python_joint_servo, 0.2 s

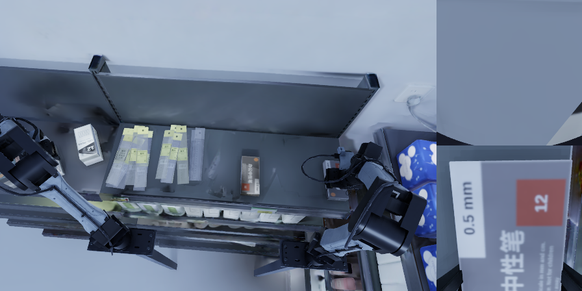R joints -25 88 42 -31 -6 -25, 258 -410 15, 24 1 -97, 1 -100 -1, 65. L joints 54 126 92 -52 1 20, 255 651 9, 5 4 -100, 55 -83 -1, 63. Camera -114 1 930, 47 2 -88, 7 -100 1
right.servo_j([-0.440, 1.544, 0.729, -0.539, -0.110, -0.439])
right.gripper.move(0.065)
left.servo_j([0.938, 2.196, 1.599, -0.914, 0.017, 0.349])
left.gripper.move(0.063)

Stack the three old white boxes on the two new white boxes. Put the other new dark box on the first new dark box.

right.servo_j([-0.439, 1.543, 0.737, -0.546, -0.108, -0.429])
right.gripper.move(0.040)
left.servo_j([0.938, 2.196, 1.599, -0.912, 0.017, 0.349])
left.gripper.move(0.040)
